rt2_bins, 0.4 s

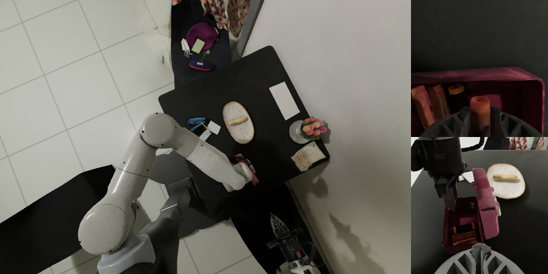R 455 -98 206, 0 87 -50, 100 0 0, 0. L 393 115 70, 5 -7 -100, -5 100 -7, 15. Camera 316 275 940, 4 6 -100, 91 -42 1

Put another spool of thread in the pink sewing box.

0 128 128 128 128 128 128 255 129 126 110 128 128 128 255
